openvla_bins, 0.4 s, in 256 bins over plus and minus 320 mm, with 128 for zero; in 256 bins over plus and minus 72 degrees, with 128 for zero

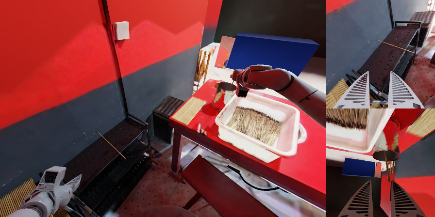R 447 -192 793, 30 -24 92, -95 -16 27, 49. L -391 293 559, -25 10 96, 95 22 23, 54. Base. Camera 642, 0 -78 -63

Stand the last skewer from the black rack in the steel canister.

127 107 105 127 128 129 106 128 128 128 128 128 128 118 128 128 128
